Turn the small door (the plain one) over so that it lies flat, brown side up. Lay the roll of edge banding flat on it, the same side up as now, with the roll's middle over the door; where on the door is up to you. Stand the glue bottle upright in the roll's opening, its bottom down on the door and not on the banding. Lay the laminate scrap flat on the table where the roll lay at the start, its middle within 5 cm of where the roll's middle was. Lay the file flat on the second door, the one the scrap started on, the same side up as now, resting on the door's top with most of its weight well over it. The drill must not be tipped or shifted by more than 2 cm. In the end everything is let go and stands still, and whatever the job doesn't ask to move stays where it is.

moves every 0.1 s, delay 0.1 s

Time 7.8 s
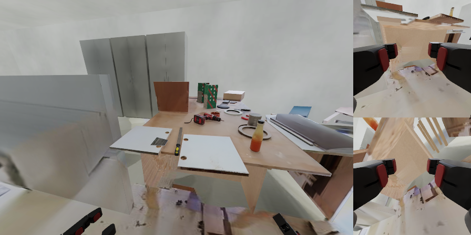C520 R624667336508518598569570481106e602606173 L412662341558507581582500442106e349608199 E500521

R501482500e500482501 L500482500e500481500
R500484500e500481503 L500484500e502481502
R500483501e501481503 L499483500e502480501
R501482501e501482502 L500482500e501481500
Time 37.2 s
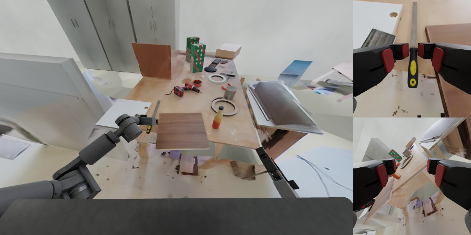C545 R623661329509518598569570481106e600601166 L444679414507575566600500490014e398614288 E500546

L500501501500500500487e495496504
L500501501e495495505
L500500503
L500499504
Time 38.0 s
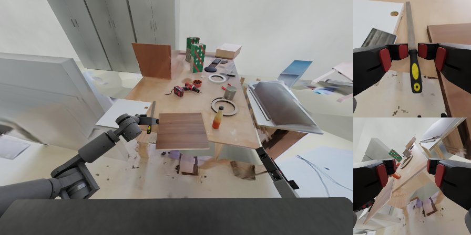C545 R623661329509518598569570481106e600601166 L444679416506575566600500490004e397613289 E500546

hold
L500497500
L501494500
L501488499501500500497
L501483498
L501478498502500500497
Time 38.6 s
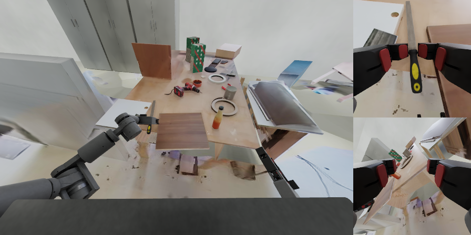C545 R623661329509518598569570481106e600601166 L445675414507575566600500490004e397613289 E500546

L501474498503500500497
L501477498
L501481498502500500497
L501486499
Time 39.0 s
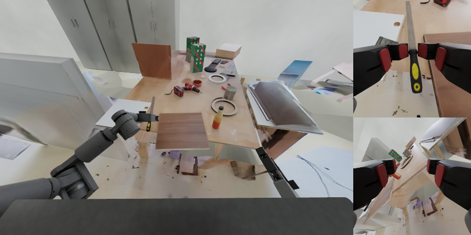C545 R623661329509518598569570481106e600601166 L445667413507573568600500490004e396613290 E500546

L501491500
L500496500
hold
hold
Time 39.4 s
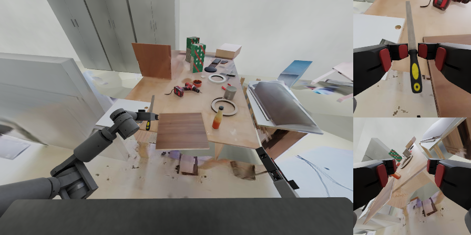C545 R623661329509518598569570481106e600601166 L445664413506572569600500491004e396612290 E500546

hold
L493499501501501500497
L486499502
L472500505500501500497
L461500506500502500497
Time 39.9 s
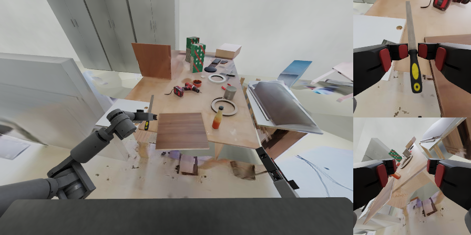C545 R623661329509518598569570481106e600601166 L439664414508572569599500489004e390613289 E500546

L448500507500503500497
L441500508500503500497
L439500509500503500497
L439500509500503500497
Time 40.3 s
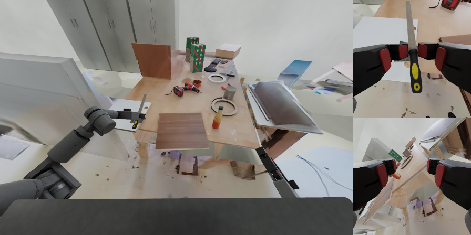C545 R623661329509518598569570481106e600601166 L415664418511572568599500484004e373610286 E500546

L440500509500503500497
L441500509500503500497
L451504507
L459509506499502500497e484490496
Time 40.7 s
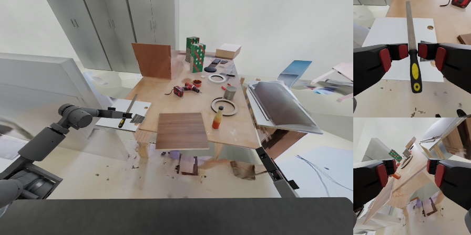C545 R623661329508518598569570481106e600601166 L389665421513572568598501481004e359605282 E500546

L475514504
L487517502498501499497
L494514501
L499511500
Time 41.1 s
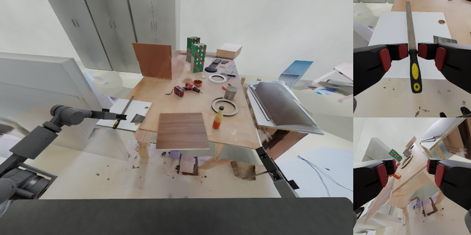C545 R623661329509518598569570481106e600601166 L382672422515574566598500478004e356603282 E500546

L500507501
L500503500
hold
hold
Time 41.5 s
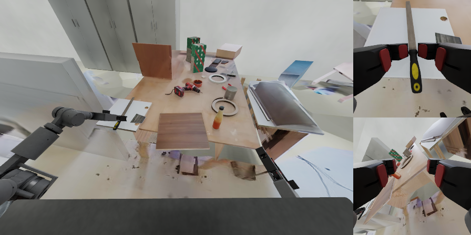C545 R623661329509518598569570481106e600601166 L382674422515574566598500478004e356603282 E500546

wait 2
L500500500499499501540
L500501500498499501540
L499500500499499501540
L499501498500500500533
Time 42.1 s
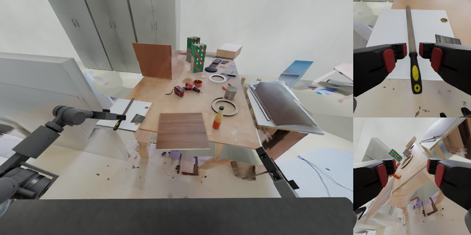C545 R623661329509518598569570481106e600601166 L382672423514574566598501479063e357603283 E500546

L500495499500500500523
L500489500499499500508
L501479501499501502513
L503470502500502503513
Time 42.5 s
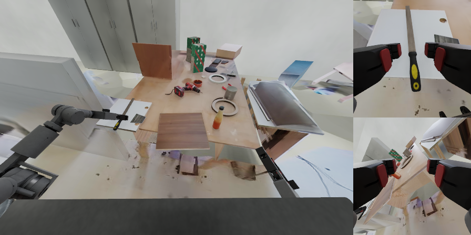C545 R623661329509518598569570481106e600601166 L383668423514575565598501478096e356601284 E500546

L508469505502506507510
L513472507503510511512
L519482510505515516500
L523491513506519519500
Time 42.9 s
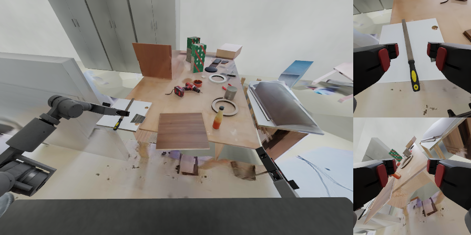C545 R623661329509518598569570481106e600601166 L389656426512572568592518464102e356597287 E500546

L525496514507521521505
L527498514507521522505
L528498514507521523500
L527497515508522523500
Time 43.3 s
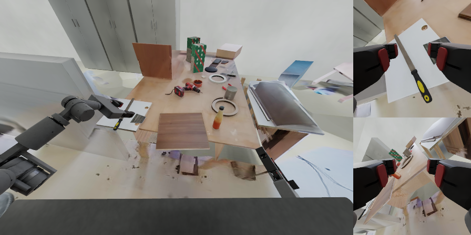C545 R623661329509518598569570481106e600601166 L399656430512570571569545443106e358595290 E500546

L526497515508522522500
L527497515507521522500
L527497515507521522500
L527497515508522522500
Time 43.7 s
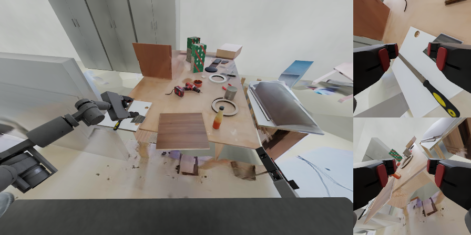C545 R623661329509518598569570481106e600601166 L413656437515565574523571433106e362592295 E500546

L523497513507518519500
L519497511505515516500e514500507
L512497508504510511500e513504504
L508498505502506507500
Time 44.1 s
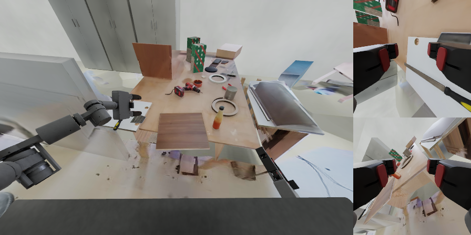C545 R623661329509518598569570481106e600601166 L422655441518562576490578439106e365591297 E500546

L503499503501503504500
hold
L499499501
L499498501
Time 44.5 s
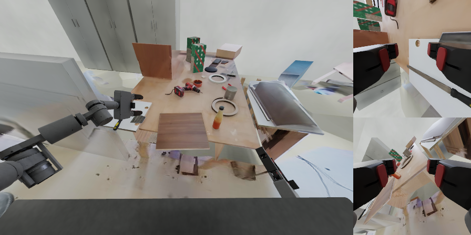C545 R623661329509518598569570481106e600601166 L423656441518562576485578440106e366591298 E500546

L499498501
L499499501
hold
hold
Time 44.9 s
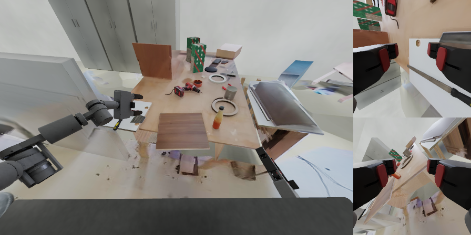C545 R623661329509518598569570481106e600601166 L422655442517562576486578440106e367590298 E500546

hold
L501502502
L502504504
L504507508499498500500
L506510512e524508506
L507512512500498500500e525510504
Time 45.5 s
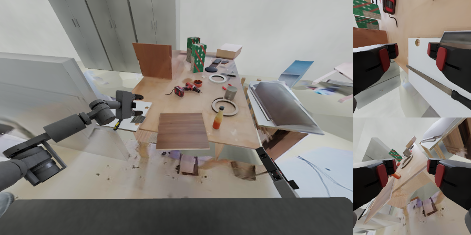C545 R623661329509518598569570481106e600601166 L423658445516563576487578439106e371591300 E500546

L507515511
L505513507500499500500
L503510504
L501507499
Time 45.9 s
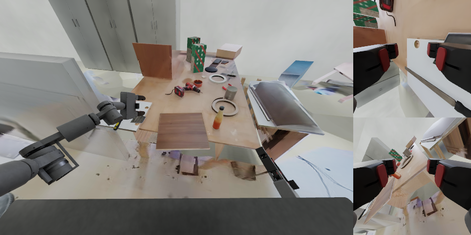C545 R623661329509518598569570481106e600601166 L426663449515562577487578439106e378594301 E500546

L497506494
L493504486
L491502481
L487503476
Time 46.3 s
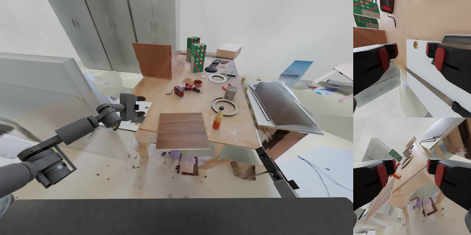C545 R623661329509518598569570481106e600601166 L425663445515562577488579439105e375596298 E500546

L484504471
L483503469
L484502469
L483503470
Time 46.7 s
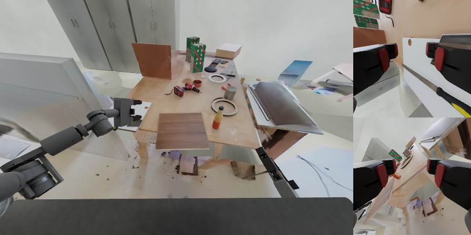C545 R623661329509518598569570481106e600601166 L419664432515562577488579439105e363601289 E500546

L483504470
L485503473
L488502477
L491502485e492505488
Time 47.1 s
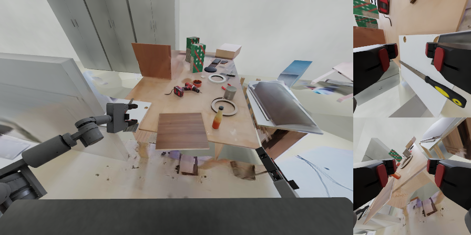C545 R623661329509518598569570481106e600601166 L413664420515562577488579439105e354603281 E500546

L493503490
L497502494
L499502498
hold
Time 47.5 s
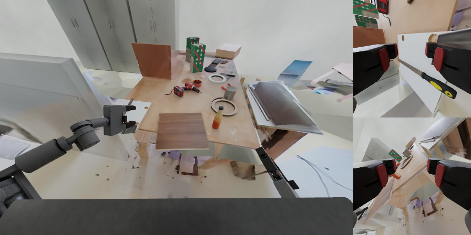C545 R623661329509518598569570481106e600601166 L411664418515562577488579439104e352604278 E500546

hold
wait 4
L499499500
L499496500
L499491499
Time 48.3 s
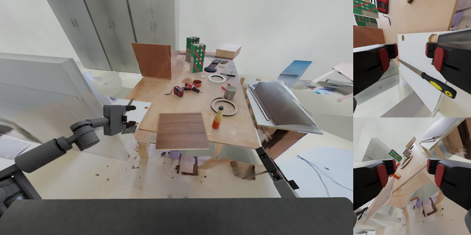C545 R623661329509518598569570481106e600601166 L411664418515562577488578439106e351603278 E500546

L499486497500501500500
L496487484502506499500
L494488474505510498500
L489495457507515497500
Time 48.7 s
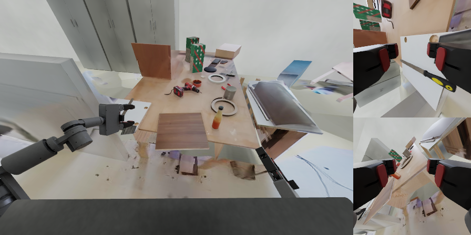C545 R623661329509518598569570481106e600601166 L410658412522559578485581443106e342598270 E500546

L486501444508520496500
L486503439508521496500
L487504437509521496500
L490512445510514495500
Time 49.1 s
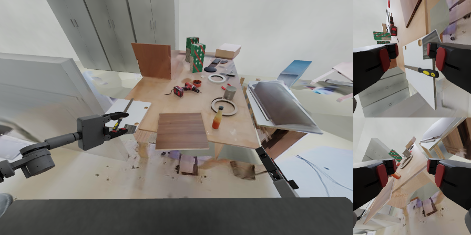C545 R623661329508518598569570481106e600601166 L403657388548546574475589461106e327589245 E500546

L493520454511508494500
L494530471513497493500
L498535484514488491500
L501535492512485491500
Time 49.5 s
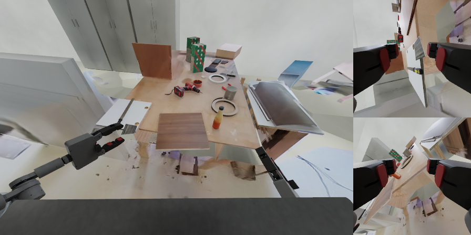C545 R623661329508518598569570481106e600601166 L400669375550526583485597479106e335603227 E500546

L501531497511485492500
L501521500508490494500
L502512501505494496500e538523498
L500502501503497499500e522512498
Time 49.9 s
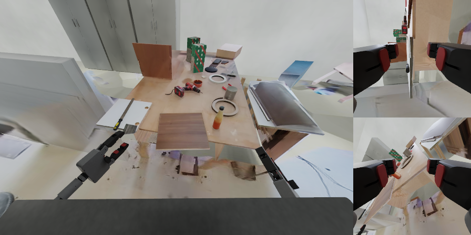C545 R623661329508518598569570481106e600601166 L400679374538511592496599489106e356623218 E500546

hold
hold
hold
hold
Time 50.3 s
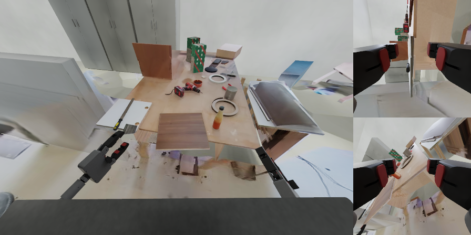C545 R623661329508518598569570481106e600601166 L401679374538511592496599490106e361625218 E500546

L501501504
L502501507
L504500513501501500491
L505500519502501499491
L505499523502501499482
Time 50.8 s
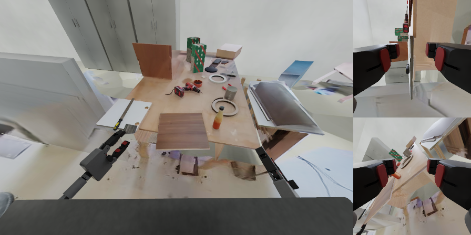C545 R623661329508518598569570481106e600601166 L402680379538510592496599491092e361626223 E500546

L506499525501502500486
L505499520501501500487
L504499514501500499479
L502499508501500499469
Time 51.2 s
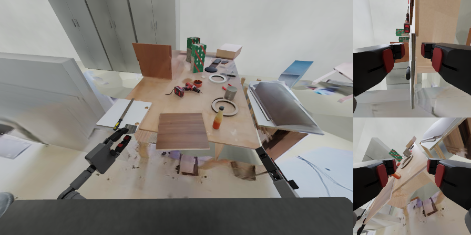C545 R623661329508518598569570481106e600601166 L404680387540508591497600492059e362628232 E500546

L502499504501501500470
L501499502500500500486
L500500502499500500490
L500500501500500500496
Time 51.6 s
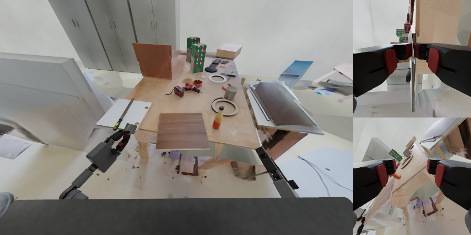C545 R623661329508518598569570481106e600601166 L405679389540508591497600493003e362628234 E500546

hold
hold
hold
hold
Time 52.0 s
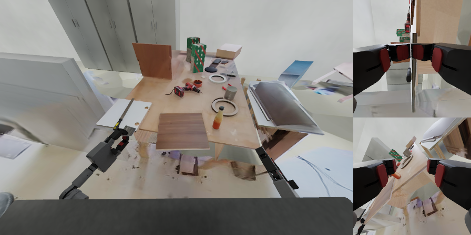C545 R623661329508518598569570481106e600601166 L405679389540507591497600494001e362628234 E500546

hold
hold
R502495504502500499500 L499495499
R504490509504500499500 L499491498
R507479518508500499500 L500480498
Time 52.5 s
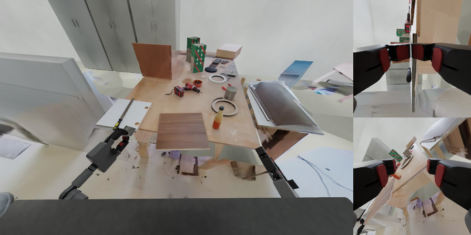C545 R623659331509515598570570483106e601603168 L405678388540508591497600493001e361627232 E500546

R511471525512500499500 L499469499
R514463533514500499500 L502458504
R515458538515499498500 L504452509501500499500
R514455541514499498500 L506453513
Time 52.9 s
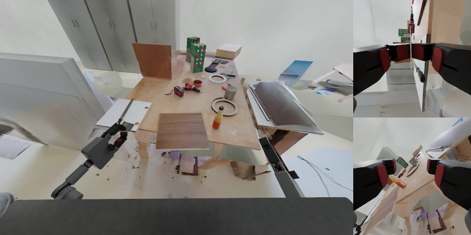C545 R629645344508496600571570497106e606613177 L406661390540507591498600493001e357625227 E500546

R513455541512500498500 L507456516502501500500
R512456542510500498500 L505469512
R511458544508499498500 L503480508
R510462546505499498500 L501490504
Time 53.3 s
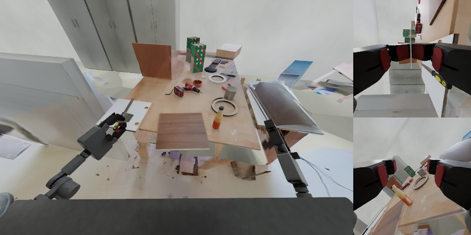C545 R633628359507481598573568508106e611622189 L408647395541505591498600496001e355623228 E500546

R510464548504500497500 L500497501
R509469551502500497500
R508472554499500497500
R507480556495500496500
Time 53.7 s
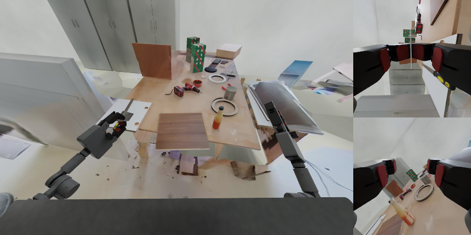C545 R638614384506479597576564510106e616630209 L408646395541505591498600495001e354623228 E500546

R505486558493500495500
R503492559489500494500
R501494559486500493500
R498497554483499492500
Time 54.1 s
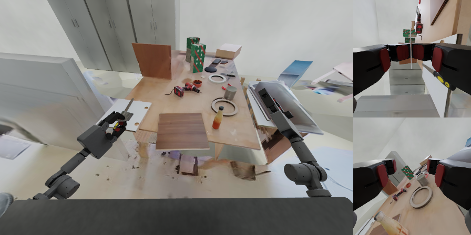C545 R640611409505494600581558500106e622631232 L408646395541505591498600495001e354623228 E500546

R495496548481498491500
R493497534480498489500
R490497522479497488500e530464560
R487498505478496489500
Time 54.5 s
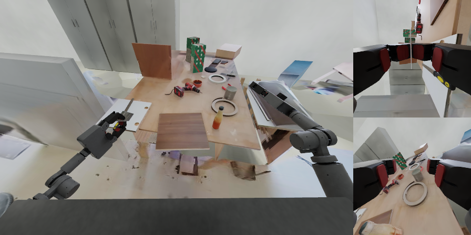C545 R636611425502524597589543488106e633621257 L408646395541505591498600495001e354623228 E500546

R483497493478495489500
R483498477479494488500
R481497466480494489500
R483499463482494491500
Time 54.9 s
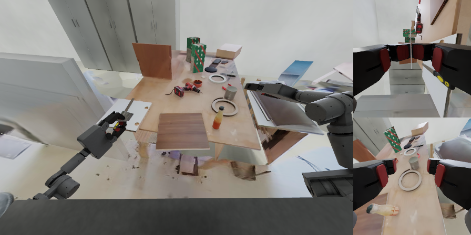C545 R628610416501553585596523485106e641604277 L408646395541505591498600495001e354623228 E500546

R485498464485494493500
R490499473490496495500
R493499482494498497500
R496498492497499498500
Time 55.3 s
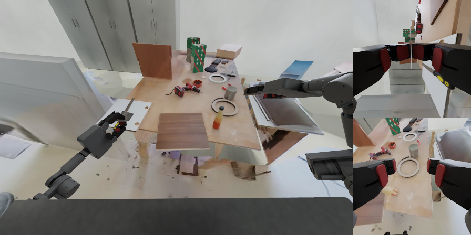C545 R624609404501566575598513488106e642593285 L408646395541505591498600495001e354623228 E500546

R499499498
hold
hold
hold
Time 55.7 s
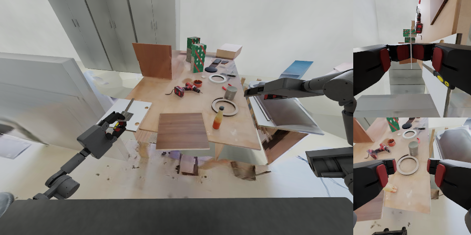C545 R623610404501567574599512488106e642592287 L408646395541505591498600495001e355623229 E500546

B504496499
B508493498
B512490497
B515488496
B516488496
B517488496
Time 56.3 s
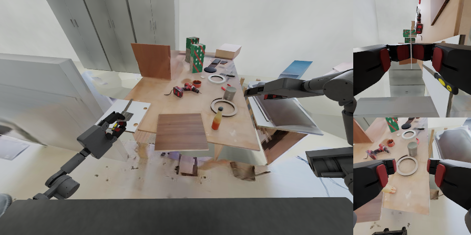C545 R624610404501567574599512488106e642592287 L408646396541505591498600495001e355623229 E500546

B517488496
B517487496
B517487495
B516487495
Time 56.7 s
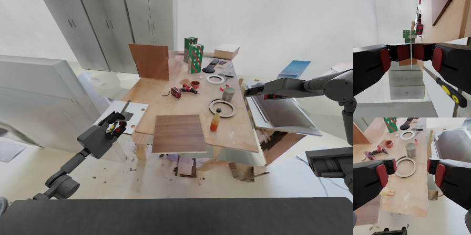C545 R622611411500567574599512490106e642593295 L407647400539505592498600495001e356624231 E500546

B516487495
B516487496
B517488496
B517488496
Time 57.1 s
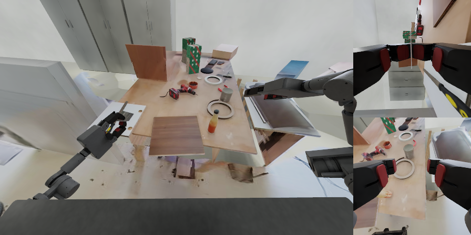C545 R623606409501567574599512489106e643588292 L408643399540505591498600495001e356620232 E500546

B517488496
B517487495
B516487495
B516487495
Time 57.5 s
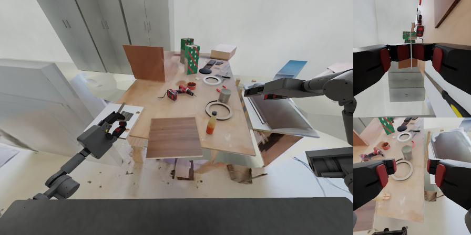C544 R626607412500567574599512490106e646589295 L410643400539505592498600495001e360620232 E500546

B516487496
B516487496
B517487496
B517488496
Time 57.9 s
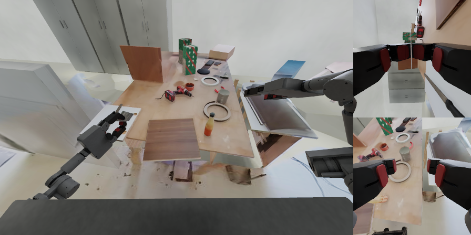C544 R625609411501567574599512489106e644591294 L409646401540505591498600495001e357623234 E500546

B517488495
B517488495
B516487495
B516487496
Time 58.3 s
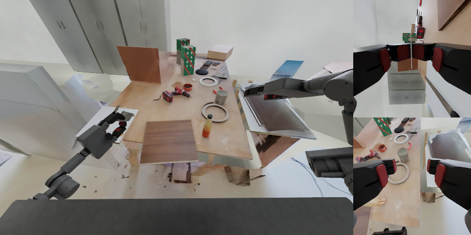C545 R628608409500567574599512489106e648590292 L412644398540505592498600495001e361621230 E500546

B516487496
B517487496
B517488496
B517488495
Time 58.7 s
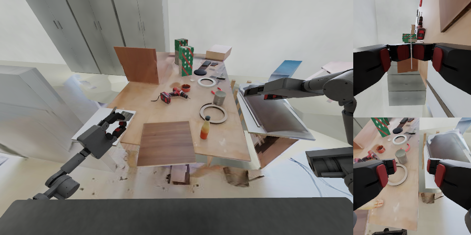C546 R624611406501567574599512489106e643593289 L409647396540505591498600495001e356624229 E500546

B517488495
B516487495
B516487496
B516487496
